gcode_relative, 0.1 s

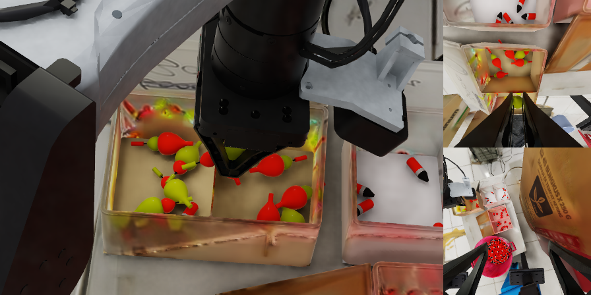R 279 -181 306, 45 -2 -89, -1 -100 1, 98. L 437 86 85, -6 8 -100, -96 -26 4, 16. Camera 0 -3 703, 57 13 -81, 30 -95 6

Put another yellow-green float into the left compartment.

T2 G91 G1 X2.8 Y10.7 Z-6.4 A-0.6 B-0.4 C0.2 S11.7
